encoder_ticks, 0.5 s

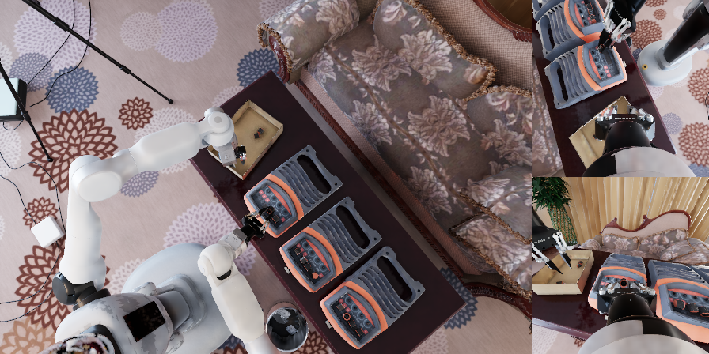R joints 22 71 -55 104 118 -17 77, 596 89 123, 80 19 -57, 26 -97 4, 21. L joints 113 61 -52 -64 -59 -16 72, 590 289 122, 3 -20 -98, -94 32 -9, 30. Camera 500 -24 1447, 11 16 -98, 84 -55 0
2296,2858,1426,3231,3393,1853,2920,21,3329,2747,1452,1318,1376,1861,2864,30

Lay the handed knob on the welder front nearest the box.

2294,2866,1396,3192,3418,1896,2895,6,3373,2750,1485,1351,1599,1592,2811,31
